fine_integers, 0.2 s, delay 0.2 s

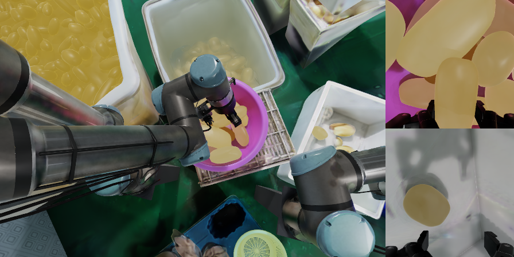R 242 -612 129, -31 46 -84, -78 38 50, 79. L 282 0 701, -4 -26 -97, 72 67 -21, 58. Camera 81 12 1414, 17 16 -97, 22 -97 -12
24185,-61160,12863,14798,-25766,-8885,7939,28238,-25,70081,11948,28074,-3907,5796

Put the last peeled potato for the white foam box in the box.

24780,-60500,28762,14805,-25801,-8846,7977,30275,347,77814,12034,27979,-4023,1827
